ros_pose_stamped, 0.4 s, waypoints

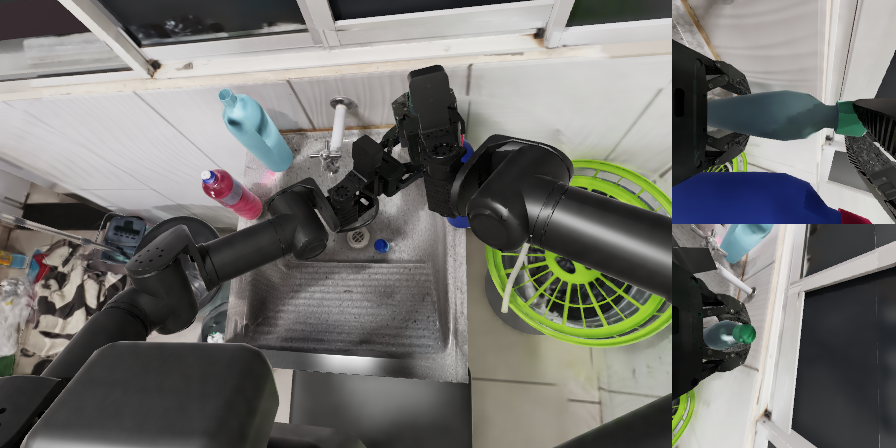R 569 -163 246, 83 17 -53, 20 -98 0, 38. L 581 -178 76, 72 -63 -29, -65 -76 6, 60. Camera 150 -200 948, 26 23 -94, 6 -97 -22
right_pose: {position: {x: 0.5691, y: -0.1627, z: 0.2457}, orientation: {x: -0.871, y: -0.090, z: -0.481, w: 0.048}}
right_gripper: {position: 0.0380}
left_pose: {position: {x: 0.5807, y: -0.1779, z: 0.0765}, orientation: {x: 0.760, y: -0.261, z: 0.550, w: 0.227}}
left_gripper: {position: 0.0603}

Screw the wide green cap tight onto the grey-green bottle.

right_pose: {position: {x: 0.5648, y: -0.1558, z: 0.2416}, orientation: {x: -0.875, y: 0.041, z: -0.482, w: -0.022}}
right_gripper: {position: 0.0272}
left_pose: {position: {x: 0.5831, y: -0.1749, z: 0.0763}, orientation: {x: 0.761, y: -0.258, z: 0.551, w: 0.224}}
left_gripper: {position: 0.0505}
